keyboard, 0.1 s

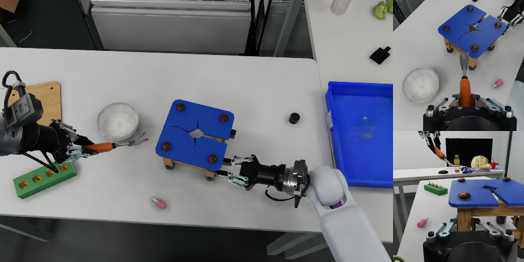R 42 809 307, -93 24 26, 27 0 96, 24. L -238 682 300, 43 88 22, 44 2 -90, 21. Camera 896, 0 89 45, 100 0 0

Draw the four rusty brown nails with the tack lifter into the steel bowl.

R> x24 L> d6 s2 x21
